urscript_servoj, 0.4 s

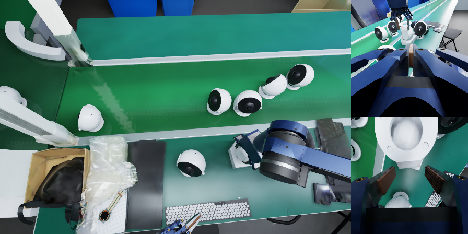R joints -3 56 -85 -91 -77 -48, 495 -260 135, 7 -11 -99, -92 -40 -2, 59. L joints 42 69 -117 23 53 -81, 299 -63 199, 51 -73 -46, -84 -54 -7, 0. Camera 367 1 780, 40 -2 -92, -3 -100 1
servoj([-0.0496, 0.9803, -1.4808, -1.5953, -1.3397, -0.8340]) # right
rq_move(56) # right
servoj([0.7355, 1.2114, -2.0376, 0.3951, 0.9245, -1.4065]) # left
rq_move(255) # left

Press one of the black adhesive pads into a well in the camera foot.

servoj([-0.0301, 0.9740, -1.4849, -1.5780, -1.3521, -0.8351]) # right
rq_move(52) # right
